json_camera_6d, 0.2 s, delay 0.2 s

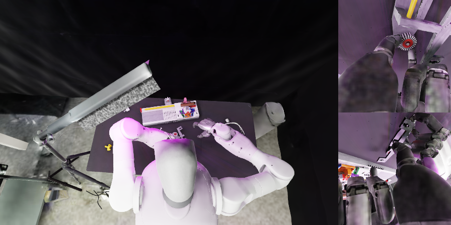R 192 128 1230, -26 42 87, 32 89 -33, 57, tips -51 -63 200, -49 -133 201, -26 -79 97, -5 -80 91, 14 -85 82. L 106 255 1285, 4 15 99, 100 -2 -4, 26, tips -42 84 192, -42 122 193, -22 83 95, -3 85 90, 15 90 78. Camera 1301, -1 -40 -91
{"right": {"position": [0.192, 0.128, 1.230], "rotation": [0.912, -0.196, 0.361, 0.323, 0.886, -0.333], "gripper": 0.057, "thumb": [-0.051, -0.063, 0.200], "index": [-0.049, -0.133, 0.201], "middle": [-0.026, -0.079, 0.097], "ring": [-0.005, -0.080, 0.091], "little": [0.014, -0.085, 0.082]}, "left": {"position": [0.106, 0.255, 1.285], "rotation": [-0.018, -0.989, 0.147, 0.999, -0.024, -0.038], "gripper": 0.026, "thumb": [-0.042, 0.084, 0.192], "index": [-0.042, 0.122, 0.193], "middle": [-0.022, 0.083, 0.095], "ring": [-0.003, 0.085, 0.090], "little": [0.015, 0.090, 0.078]}}

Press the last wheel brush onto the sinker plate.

{"right": {"position": [0.192, 0.128, 1.230], "rotation": [0.912, -0.196, 0.362, 0.322, 0.886, -0.333], "gripper": 0.059, "thumb": [-0.051, -0.063, 0.200], "index": [-0.049, -0.133, 0.201], "middle": [-0.026, -0.079, 0.097], "ring": [-0.005, -0.080, 0.091], "little": [0.014, -0.085, 0.082]}, "left": {"position": [0.106, 0.257, 1.289], "rotation": [-0.018, -0.989, 0.148, 0.999, -0.024, -0.038], "gripper": 0.000, "thumb": [-0.042, 0.084, 0.192], "index": [-0.042, 0.122, 0.193], "middle": [-0.022, 0.083, 0.095], "ring": [-0.003, 0.085, 0.090], "little": [0.015, 0.090, 0.078]}}
